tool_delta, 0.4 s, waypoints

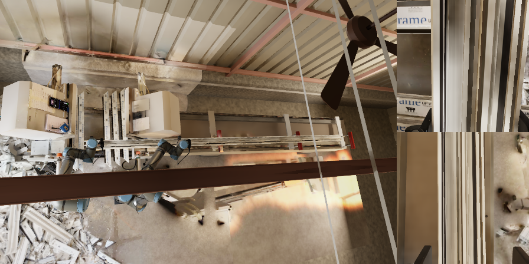R 706 2259 513, 15 97 21, 9 20 -98, 87. L -71 2357 457, -2 99 13, 16 13 -98, 81. Camera 2652, 36 90 26, 93 -38 0

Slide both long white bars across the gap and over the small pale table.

R500500500500500500501 L465496498500500499461
